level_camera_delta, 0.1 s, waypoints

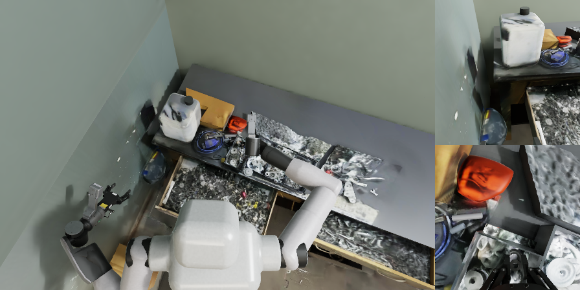R 151 1214 539, 4 91 42, 100 0 -10, 15. L -437 1134 286, 31 56 77, 92 3 -39, 70. Camera 1293, 0 91 40, 100 0 0

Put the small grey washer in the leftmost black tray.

R499500501500500500497
